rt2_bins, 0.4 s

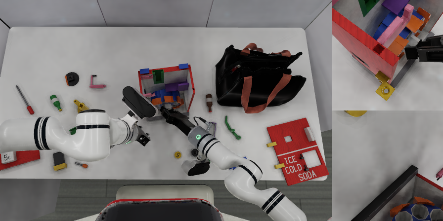R 353 -16 79, 65 57 -50, -10 71 70, 30. L 275 65 117, 16 -17 -97, -71 -70 1, 26. Camera 147 -11 866, 25 0 -97, -1 -100 0

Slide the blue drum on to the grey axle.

0 135 129 128 128 128 128 254 128 128 128 128 128 128 141
